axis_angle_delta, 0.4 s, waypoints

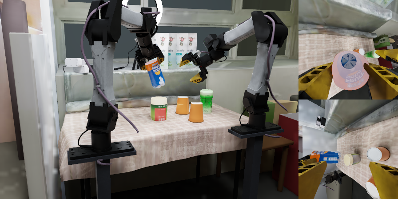R 347 -174 216, 45 71 -54, 4 -63 -78, 94. L 336 15 259, 55 -41 -73, -18 -91 37, 63. Camera -745 411 353, 92 -33 -22, -33 -94 0

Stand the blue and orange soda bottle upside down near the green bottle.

right position: -1.1 2.1 -0.1; rotation: 0.98 0.20 0.04 22.0; gripper: 9.4
left position: -0.2 1.4 0.2; rotation: -0.98 0.20 0.05 22.3; gripper: 6.1
